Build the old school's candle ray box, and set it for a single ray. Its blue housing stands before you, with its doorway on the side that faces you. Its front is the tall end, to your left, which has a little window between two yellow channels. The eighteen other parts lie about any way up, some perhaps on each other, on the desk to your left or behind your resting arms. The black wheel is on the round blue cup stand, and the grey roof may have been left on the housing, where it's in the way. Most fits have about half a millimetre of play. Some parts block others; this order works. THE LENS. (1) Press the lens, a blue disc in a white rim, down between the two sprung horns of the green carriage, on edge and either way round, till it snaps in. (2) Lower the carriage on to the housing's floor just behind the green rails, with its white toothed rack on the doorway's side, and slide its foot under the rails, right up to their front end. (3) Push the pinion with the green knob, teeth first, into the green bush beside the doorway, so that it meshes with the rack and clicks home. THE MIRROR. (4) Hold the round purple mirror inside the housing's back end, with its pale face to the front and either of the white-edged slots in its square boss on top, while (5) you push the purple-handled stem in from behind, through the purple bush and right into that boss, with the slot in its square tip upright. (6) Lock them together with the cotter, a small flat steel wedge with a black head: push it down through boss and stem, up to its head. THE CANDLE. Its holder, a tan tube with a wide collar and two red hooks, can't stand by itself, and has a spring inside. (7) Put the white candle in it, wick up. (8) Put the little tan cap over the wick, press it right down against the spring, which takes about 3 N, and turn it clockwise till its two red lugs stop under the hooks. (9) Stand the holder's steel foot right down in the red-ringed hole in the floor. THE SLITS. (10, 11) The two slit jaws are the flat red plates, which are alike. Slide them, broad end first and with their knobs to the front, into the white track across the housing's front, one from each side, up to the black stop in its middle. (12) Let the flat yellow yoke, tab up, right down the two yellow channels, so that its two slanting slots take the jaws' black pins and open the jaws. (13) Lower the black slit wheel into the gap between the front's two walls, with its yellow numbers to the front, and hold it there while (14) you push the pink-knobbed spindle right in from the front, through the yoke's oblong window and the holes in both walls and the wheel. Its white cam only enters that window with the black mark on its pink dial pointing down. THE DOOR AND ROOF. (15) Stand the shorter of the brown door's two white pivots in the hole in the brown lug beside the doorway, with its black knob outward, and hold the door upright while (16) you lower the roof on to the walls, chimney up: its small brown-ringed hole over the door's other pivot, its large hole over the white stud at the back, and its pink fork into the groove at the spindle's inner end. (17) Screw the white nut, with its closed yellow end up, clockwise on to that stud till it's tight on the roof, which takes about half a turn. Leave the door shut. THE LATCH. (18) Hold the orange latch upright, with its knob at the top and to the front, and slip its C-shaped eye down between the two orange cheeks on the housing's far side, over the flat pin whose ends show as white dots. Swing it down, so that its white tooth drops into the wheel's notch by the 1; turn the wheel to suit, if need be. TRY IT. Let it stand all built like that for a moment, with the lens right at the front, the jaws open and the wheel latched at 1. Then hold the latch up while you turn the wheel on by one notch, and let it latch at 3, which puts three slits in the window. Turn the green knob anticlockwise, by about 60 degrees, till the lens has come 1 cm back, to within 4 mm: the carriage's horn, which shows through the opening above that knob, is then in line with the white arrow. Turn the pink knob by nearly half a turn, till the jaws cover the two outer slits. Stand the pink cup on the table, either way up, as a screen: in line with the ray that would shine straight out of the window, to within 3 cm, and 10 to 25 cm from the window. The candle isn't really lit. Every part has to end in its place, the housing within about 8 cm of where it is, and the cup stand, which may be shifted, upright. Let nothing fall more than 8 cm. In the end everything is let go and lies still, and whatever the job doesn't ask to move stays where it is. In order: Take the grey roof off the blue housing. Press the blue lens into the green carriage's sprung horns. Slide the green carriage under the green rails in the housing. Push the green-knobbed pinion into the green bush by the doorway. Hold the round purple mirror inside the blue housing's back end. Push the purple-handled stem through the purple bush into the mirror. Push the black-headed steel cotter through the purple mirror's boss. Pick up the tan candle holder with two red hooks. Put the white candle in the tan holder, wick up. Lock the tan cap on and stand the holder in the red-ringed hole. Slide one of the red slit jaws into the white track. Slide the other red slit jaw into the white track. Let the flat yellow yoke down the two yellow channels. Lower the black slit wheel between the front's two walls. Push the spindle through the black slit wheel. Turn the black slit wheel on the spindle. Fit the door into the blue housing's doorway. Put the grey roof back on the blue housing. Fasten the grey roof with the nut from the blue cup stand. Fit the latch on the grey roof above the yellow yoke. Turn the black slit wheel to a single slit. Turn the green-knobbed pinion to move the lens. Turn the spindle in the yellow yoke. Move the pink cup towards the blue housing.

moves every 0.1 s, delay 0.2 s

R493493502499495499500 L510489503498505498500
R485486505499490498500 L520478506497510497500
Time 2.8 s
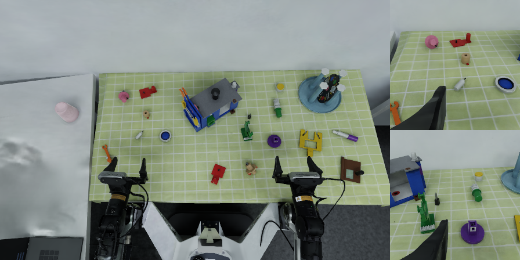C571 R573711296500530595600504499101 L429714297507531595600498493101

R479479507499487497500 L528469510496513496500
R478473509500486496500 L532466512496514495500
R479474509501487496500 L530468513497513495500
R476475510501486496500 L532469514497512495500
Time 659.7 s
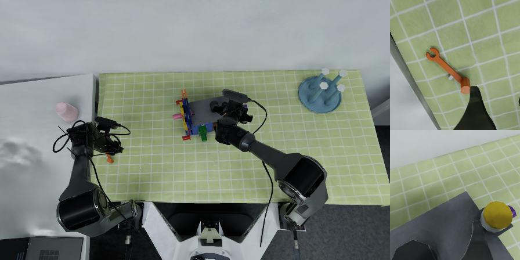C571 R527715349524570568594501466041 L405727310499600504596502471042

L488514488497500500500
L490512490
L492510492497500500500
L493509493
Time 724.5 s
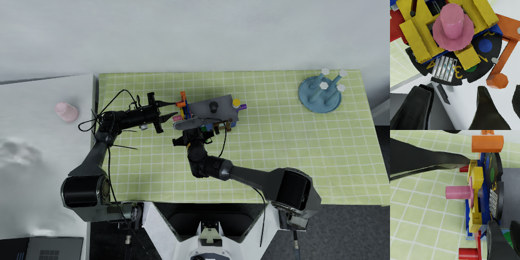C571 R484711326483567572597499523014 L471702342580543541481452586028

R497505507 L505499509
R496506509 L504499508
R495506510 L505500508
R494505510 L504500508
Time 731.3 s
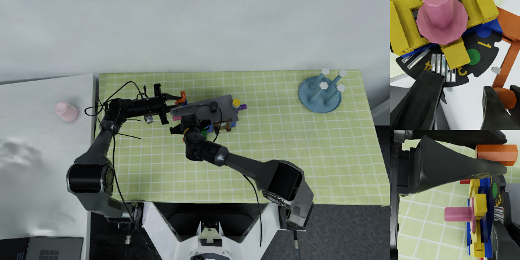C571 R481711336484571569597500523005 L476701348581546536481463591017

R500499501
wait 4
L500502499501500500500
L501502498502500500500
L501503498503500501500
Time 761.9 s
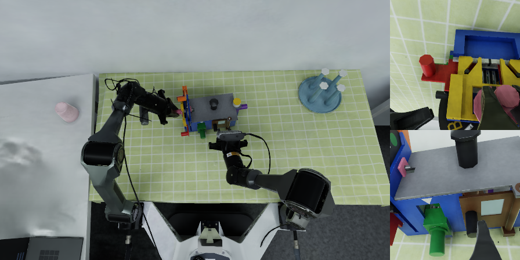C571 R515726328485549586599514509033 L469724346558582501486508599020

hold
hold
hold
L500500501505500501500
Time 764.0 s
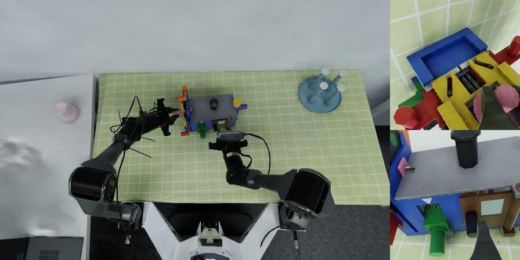C571 R515726328485549586599514509033 L469724347551566555488442580020

hold
hold
hold
L499500499501499501514
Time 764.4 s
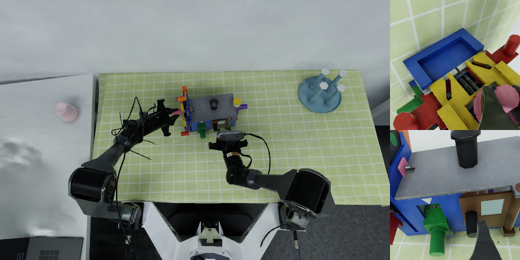C571 R515726328485549586599514509033 L469724347551564558489438578020

L499500499501499501508
hold
L498502499
L498502499
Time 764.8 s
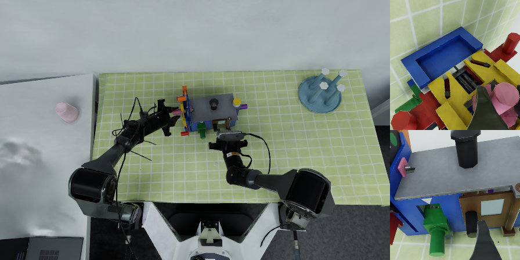C571 R515726328485549586599514509033 L469723348551563559488437577029

hold
hold
L500500500496500499500
L500499501493500498500
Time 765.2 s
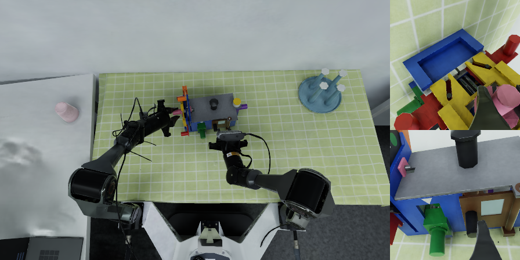C571 R515726328485549586599514509033 L469724347550563559489437577028

L500498501489500497500
L501498501487501496500
L501501500484501496500
L501503499482501497500
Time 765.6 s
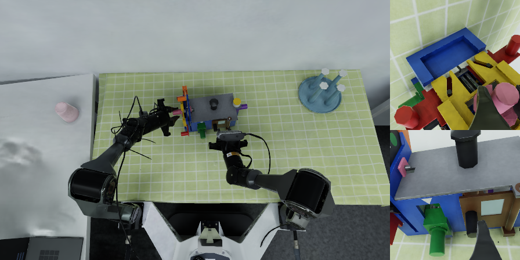C571 R515726328485549586599514509033 L469723347551567555488442581028

L501504498479501497500
L500504497477500497500
L499504497476500497500
L499504496475500497500
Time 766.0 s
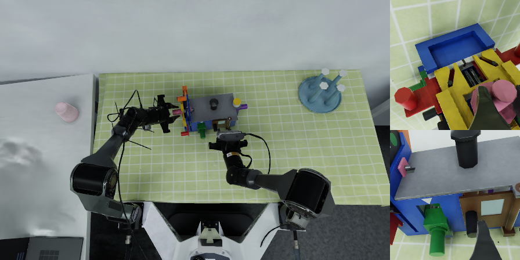C571 R515726328485549586599514509033 L470723347554574541488459590028

L499503496475500497500
L498503496475500497500
L498503496475500497500
L497503496475500498500
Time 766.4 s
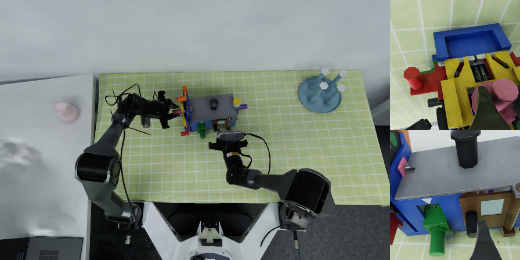C571 R515726328485549586599514509033 L470723347556580521487483598028

L497503496482500499495
L497503496489500500495
L497503497495499500494
L497503499497499500494
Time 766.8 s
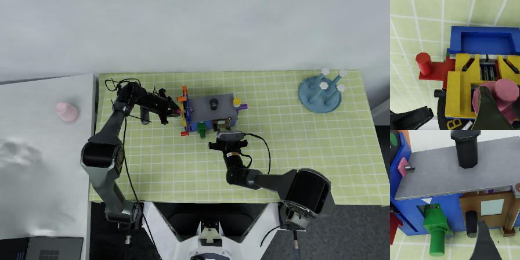C571 R515726328485549586599514509033 L470723346558581504487505599025

L497502499497499500494
L497502499497499500494
L497502499498499500495
L498502500499500500495
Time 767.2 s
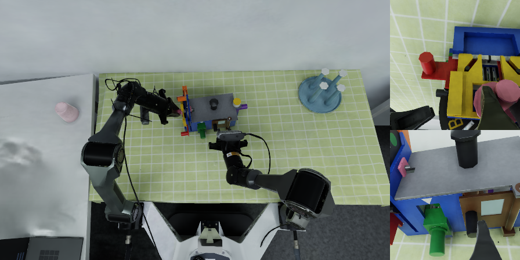C571 R515726328485549586599514509033 L470723346558581502487507599021

L498502500506500501507
L499502501512500502500
L499502501518500503500
L499502502521500504500
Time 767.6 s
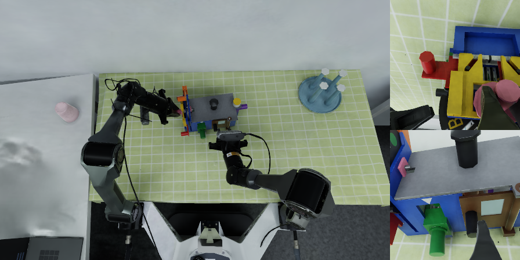C571 R515726328485549586599514509033 L470724346559581504486505599020

L498501502522500504500
L498501503521500505500
L498501503521500505500
L498501503522500505500
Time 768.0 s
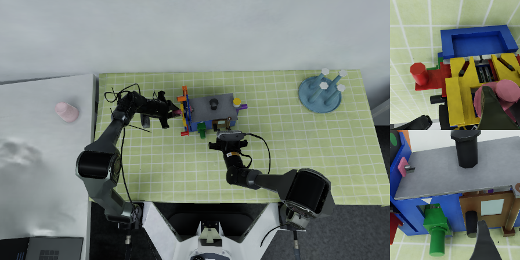C571 R515726328485549586599514509033 L470724346557580521486484598020

L499501502522500504500
L498500502521500504500
L498500501519500504500
L498500501517500504500
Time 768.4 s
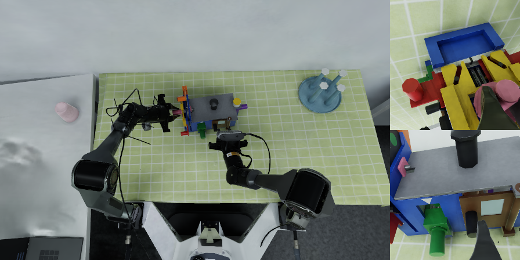C571 R515726328485549586599514509033 L470724347555574538487463592020

L498500501516500504500
L498500501514499504500
L498500502513499505500
L498500501511499504500
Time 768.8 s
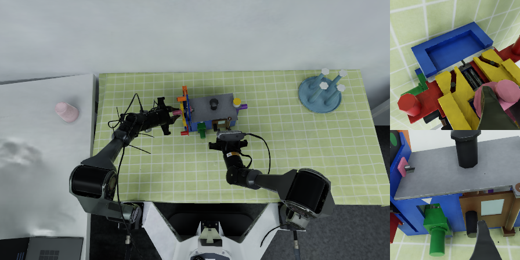C571 R515726328485549586599514509033 L470724347554567550487447584020

L498500501508499504500
L498500501505499503500
L498500501502499503500
L498500501501499503500
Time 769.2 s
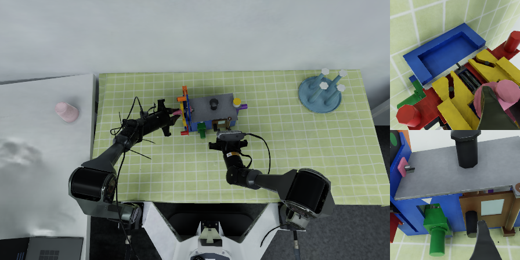C571 R515726328485549586599514509033 L470723347553563557488439578020

L498500501
L498500501501499502500
L498500500
hold
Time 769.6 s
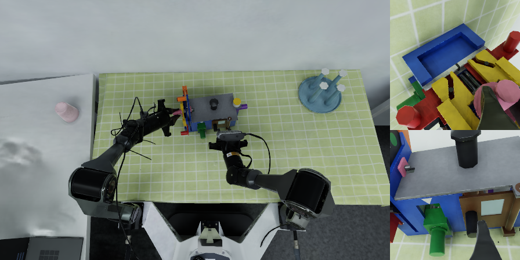C571 R515726328485549586599514509033 L470723347553563557489438578020

hold
hold
hold
hold
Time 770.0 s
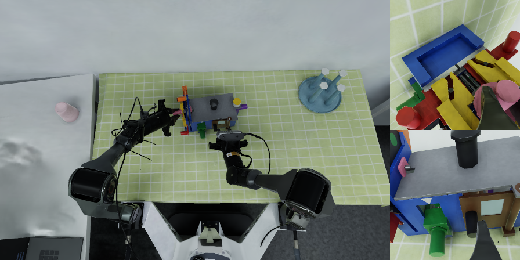C571 R515726328485549586599514509033 L470723347552563558489438577020

L500501500500500500514
L500500500500500500508
hold
L503499498
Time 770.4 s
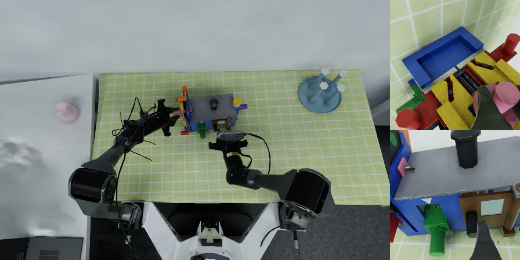C571 R515726328485549586599514509033 L469724348551563559489437577029

L503499499
L503499499
L503499499
L501499499497500499500
L499500500493500499500
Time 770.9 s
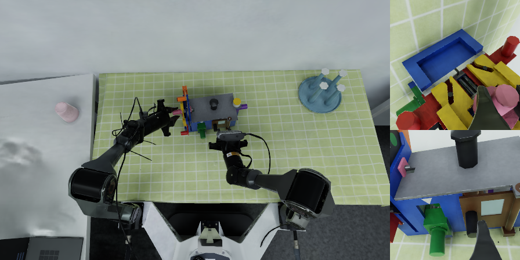C571 R515726328485549586599514509033 L469724348550563559489437577029

L498500501489499498500
L497499503488499498500
L498501502485499498500
L499502501483500498500
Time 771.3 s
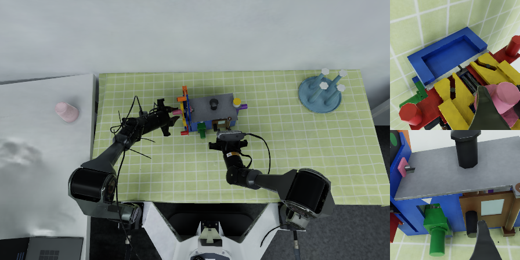C571 R515726328485549586599514509033 L469724347551567554488443582029

L500502500481500498500
L500502499479500498500
L499502499478499497500
L499502499477499497500
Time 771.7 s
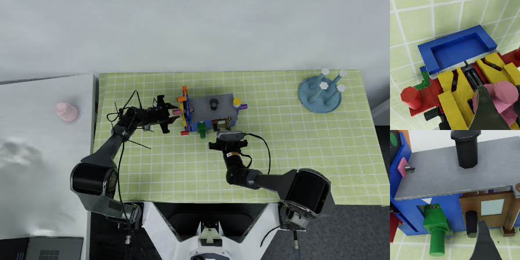C571 R515726328485549586599514509033 L469723347554574540488460591029

L499502499477499497500
L499502498477500497500
L499502498477500498500
L499501498477500498500
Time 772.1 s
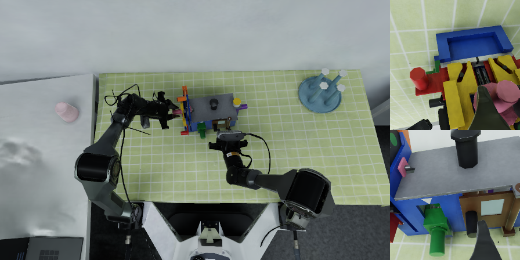C571 R515726328485549586599514509033 L469724346556580520487485598029

L499501499484499499495
L499501499491499500495
L498502501497499500494
L498502502499499500494
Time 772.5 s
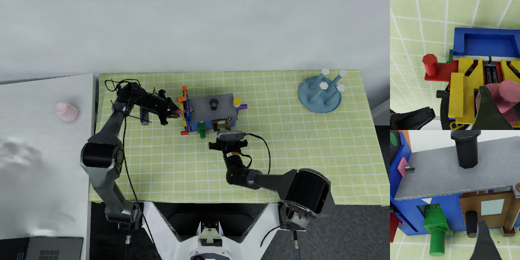C571 R515726328485549586599514509033 L470724346558581503487506599025

L499502501499499500494
L499502501499500500494
L499502501499500500495
L499502501499499500495
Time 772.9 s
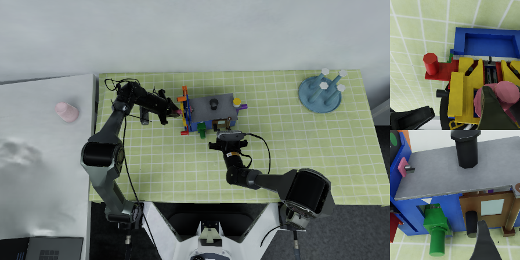C571 R515726328485549586599514509033 L470724346558581502487507599020

L499501501506499501507
L499501502513499502500
L499502503518499503500
L499501503521500504500
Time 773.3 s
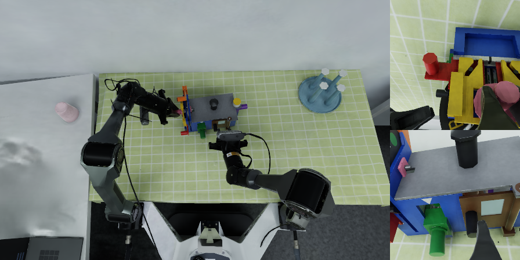C571 R515726328485549586599514509033 L470724346558581504486505599020

L498501504521500504500
L498501503521500505500
L498501503522499505500
L497501503522499505500
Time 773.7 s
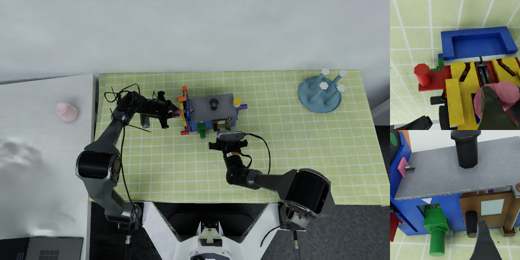C571 R515726328485549586599514509033 L469724346556580521486485598020

L497501503522500504500
L497500503521500504500
L497500503519499504500
L496500503517499505500
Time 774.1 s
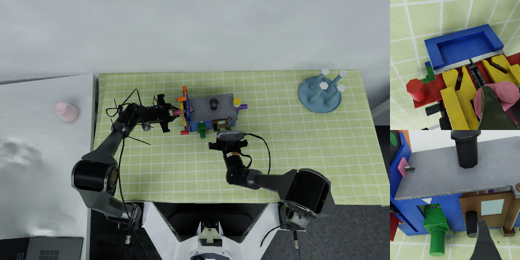C571 R515726328485549586599514509033 L469724347554575538487463592020

L496500503515499505500
L496500503514499504500
L496500503513499504500
L496500502512499504500
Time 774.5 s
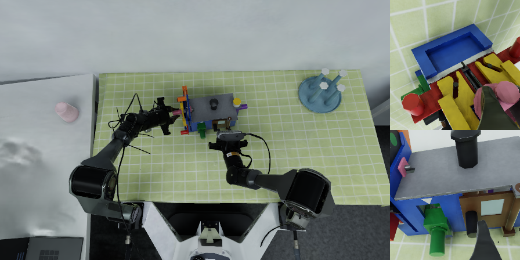C571 R515726328485549586599514509033 L469724347553568550488447584020

L496500502508498504500
L496500502504498503500
L496500501502498503500
L496500501501498503500
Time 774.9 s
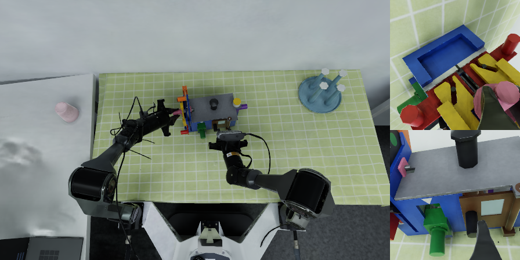C571 R515726328485549586599514510033 L469724347553563557489438578020

L496500501501498502500
L496500501
L497500501
L498501501
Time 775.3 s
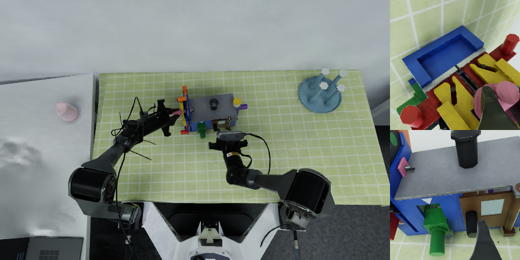C571 R515726328485549586599514509033 L469724347552563558489438577020

L498501501
hold
hold
hold
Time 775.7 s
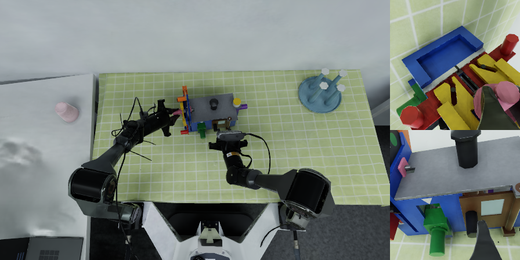C571 R515726328485549586599514510033 L469723347552563558489437577020

hold
L499500500500499501514
L499500500500499501508
hold
L506498497499502498500
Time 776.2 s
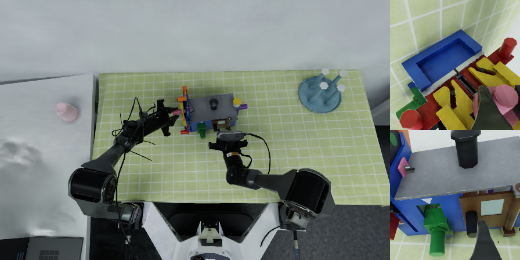C571 R515726328485549586599514510033 L468724348549564560489437577028

L506498497500503497500
L506498497500503498500
L505498498
L502499500496501499500
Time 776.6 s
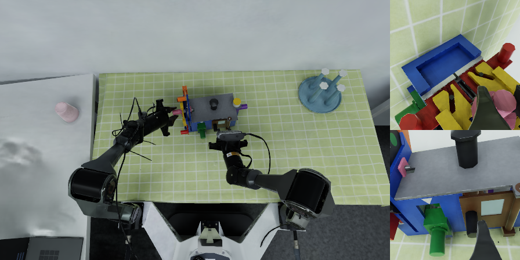C571 R515726328485549586599514510033 L468724348549564560488437577029

L500500500493500499500
L500499501489500498500
L500500502488500498500
L500501501485499497500
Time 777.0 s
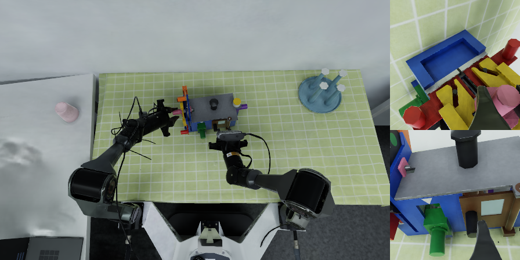C571 R515726328485549586599514510033 L468724347550566556489441580029

L500501500484499497500
L499501500481500497500
L499501500479500497500
L500501499478500497500
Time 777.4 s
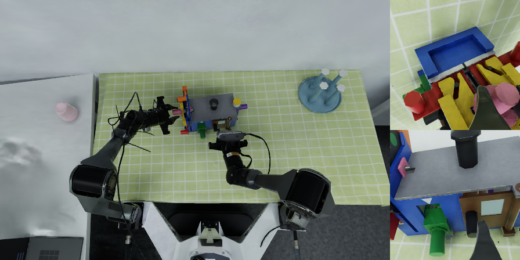C571 R515726328485549586599514510033 L469724347553572544487455588029

L500502499477500497500
L500501498477500497500
L500501498477500497500
L500501498477499497500
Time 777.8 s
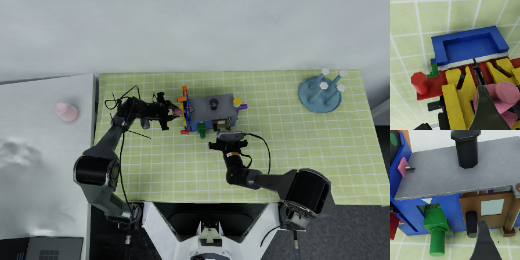C571 R515726328485549586599514510033 L469724347555579525487479597029

L500501498477500497500
L499501499485500499495
L499501500492499500495
L499500501497499500494
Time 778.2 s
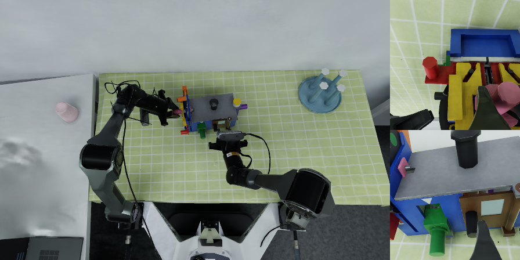C571 R515726328485549586599514510033 L470724346558581505487504599027

L499500502499499500494
L499500501499500500494
L500500501499500500494
L500500501500500500495
